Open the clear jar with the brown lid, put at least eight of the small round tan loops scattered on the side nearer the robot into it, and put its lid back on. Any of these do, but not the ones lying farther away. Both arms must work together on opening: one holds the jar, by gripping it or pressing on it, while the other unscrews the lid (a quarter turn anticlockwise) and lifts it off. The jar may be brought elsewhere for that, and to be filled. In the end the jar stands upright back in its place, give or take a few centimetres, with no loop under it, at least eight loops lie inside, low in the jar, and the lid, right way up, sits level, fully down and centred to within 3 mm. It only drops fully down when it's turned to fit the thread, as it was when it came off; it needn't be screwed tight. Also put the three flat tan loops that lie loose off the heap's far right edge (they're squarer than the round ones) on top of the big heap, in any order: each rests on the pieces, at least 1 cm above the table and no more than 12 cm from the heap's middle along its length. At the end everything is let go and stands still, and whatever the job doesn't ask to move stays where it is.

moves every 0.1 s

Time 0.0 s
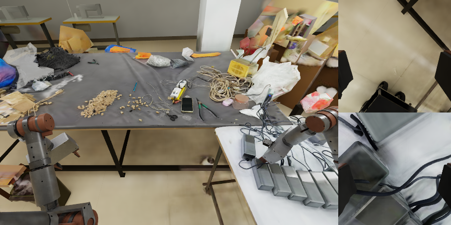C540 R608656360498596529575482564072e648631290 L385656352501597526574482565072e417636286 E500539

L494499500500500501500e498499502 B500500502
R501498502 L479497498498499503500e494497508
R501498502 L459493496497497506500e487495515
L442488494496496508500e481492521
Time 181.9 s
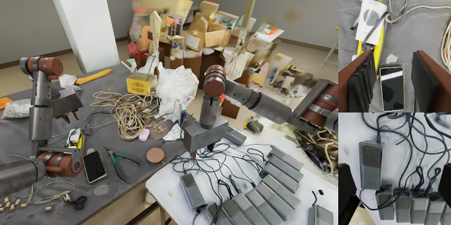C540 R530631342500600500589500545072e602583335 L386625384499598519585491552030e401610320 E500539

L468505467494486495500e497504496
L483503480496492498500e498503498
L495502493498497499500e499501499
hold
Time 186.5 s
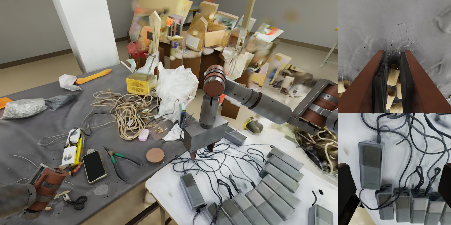C540 R530631342500600500589500545072e602583335 L325671307498600501463498593010e395632299 E500539

L501496499
L501490500
L500487501
L499486500
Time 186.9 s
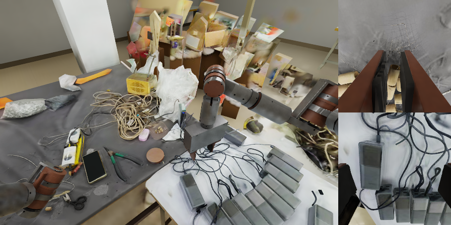C540 R530631342500600500589500545072e602583335 L326668306500600500463500593010e394631300 E500539

L499486500e499490513
L499492501e503489513
L501498502
hold
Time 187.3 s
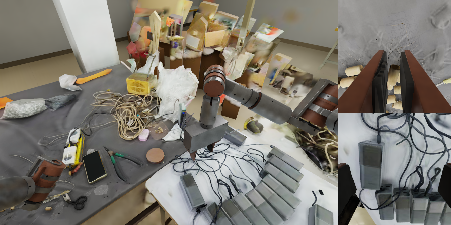C540 R530631342500600500589500545072e602583335 L326665306499600500463500593010e394628303 E500539

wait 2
L502499505500503500490e502499501
L509495521501510500490e506497503
L518488542503518499491e510494507
L529482558504525499490e514490511
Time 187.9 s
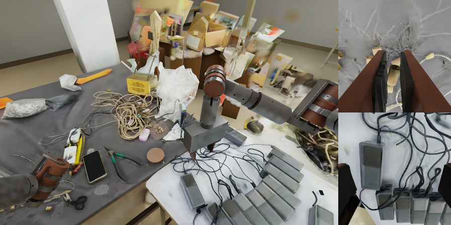C540 R530631342500600500589500545072e602583335 L331661318500600503482497598010e397626306 E500539

L539476568504530500490e519487513
L549470572504534501490e522484514
L557463572505537502490e523482515
L563460566505537502490e523480514
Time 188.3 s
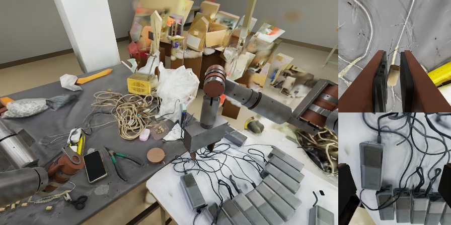C540 R530631342500600500589500545072e602583335 L350650345502600508528492596010e405620311 E500539

L564458557505535503490e523480513
L560459546505531504490e522481511
L552464535504526505490e519483509
L540472523503520504490e514487506
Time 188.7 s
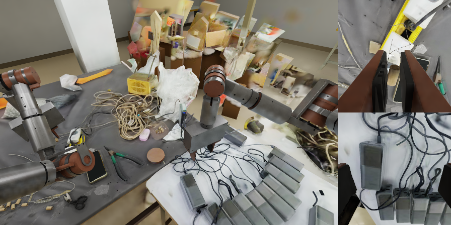C540 R530631342500600500589500545072e602583335 L377632367501599514571490569010e414612316 E500539

L524483513502511502491e509492503
L509494505501504501491e503497501
L502499501
hold
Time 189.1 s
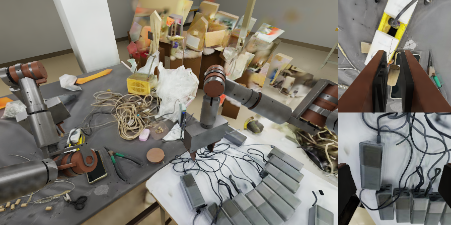C540 R530631342500600500589500545072e602583335 L381628370500599515576490564010e416610317 E500539

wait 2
L503499506501502501491e500500500
L514497525504509503491e500499501
L531496547508518506491e501499501
L552496560511525507491e502499501
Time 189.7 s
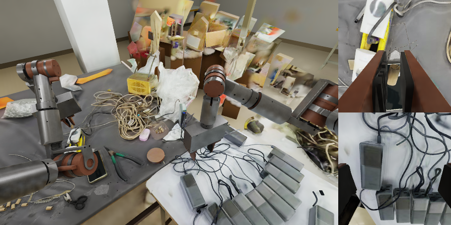C540 R530631342500600500589500545072e602583335 L391627385498597525588490546010e416609318 E500539

L576499564513531506491e502499501
L598505559512534504491e503499502
L612513544510534502491e504497502
L617522525507532500491e505498501
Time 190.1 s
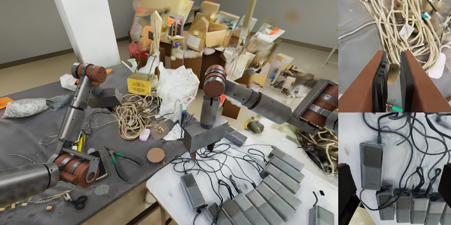C540 R530631342500600500589500545072e602583335 L435630409511591540599490495010e418609318 E500539

L613531507504529498491e506498501
L599535493502524498491e506498501
L579534484500518498491e505498500
L556528484499513498491e504499500
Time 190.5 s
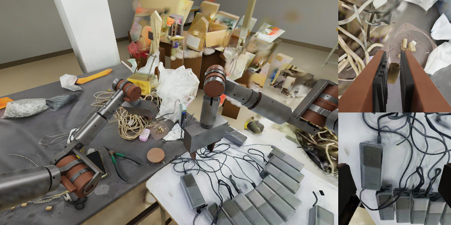C540 R530631342500600500589500545072e602583335 L476644407528589536592487463010e420608318 E500539

L531518488499508500491e503498500
L510507495e501499500
L501501499
hold
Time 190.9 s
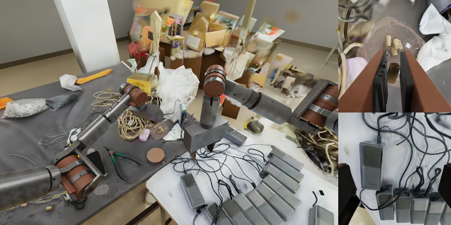C540 R530631342500600500589500545072e602583335 L481647405529590534590487458010e421608319 E500539

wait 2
L502506501
L503511503
L503513503
L503513502e490497506
